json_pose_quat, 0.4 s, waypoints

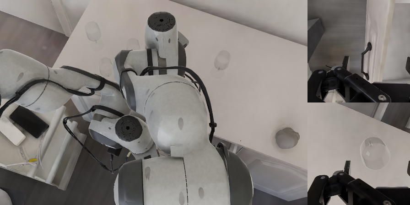R 514 -172 164, 0 0 -100, -18 98 0, 87. L 297 -196 21, 7 -19 -98, 98 -19 11, 88. Camera 40 -246 1213, 35 7 -94, 20 -98 0
{"right": {"position": [0.514, -0.172, 0.164], "rotation": [0.001, -0.091, 0.996, 0.000], "gripper": 0.087}, "left": {"position": [0.297, -0.196, 0.021], "rotation": [0.097, 0.770, 0.630, -0.031], "gripper": 0.088}}

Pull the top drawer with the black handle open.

{"right": {"rotation": [0.003, -0.087, 0.996, -0.001]}, "left": {"position": [0.295, -0.196, -0.025], "rotation": [0.091, 0.770, 0.630, -0.033], "gripper": 0.087}}
